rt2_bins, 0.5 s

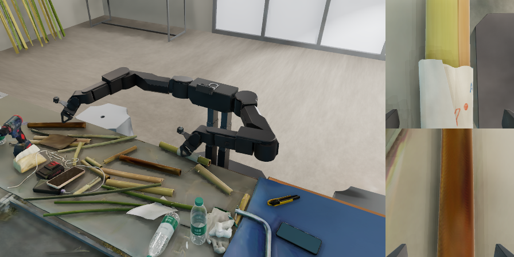R 554 -735 70, 29 -50 -82, -86 -51 1, 61. L 429 16 38, -2 -50 -87, -100 2 1, 73. Base. Camera 1524 688 1059, -71 -41 -56, -50 87 0

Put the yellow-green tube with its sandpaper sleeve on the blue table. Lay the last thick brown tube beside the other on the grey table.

0 142 98 90 128 130 125 96 122 121 111 129 131 126 66 128 128 128
